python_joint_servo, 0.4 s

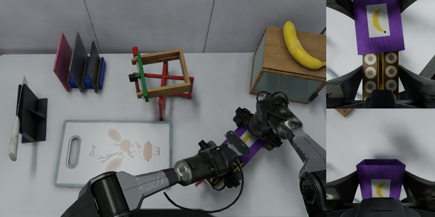R joints 12 106 -64 -5 51 58, 336 -252 77, 5 -4 -100, -69 -72 -1, 90. L joints -64 128 -100 11 48 -19, 242 -153 73, 23 -24 -94, -77 -63 -3, 83. Camera 5 4 999, 41 2 -91, 2 -100 -2
right.servo_j([0.211, 1.858, -1.122, -0.085, 0.884, 1.015])
right.gripper.move(0.090)
left.servo_j([-1.124, 2.234, -1.754, 0.191, 0.834, -0.327])
left.gripper.move(0.083)

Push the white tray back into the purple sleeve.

right.servo_j([0.209, 1.859, -1.121, -0.092, 0.888, 1.008])
right.gripper.move(0.080)
left.servo_j([-1.133, 2.293, -1.868, 0.212, 0.903, -0.429])
left.gripper.move(0.070)
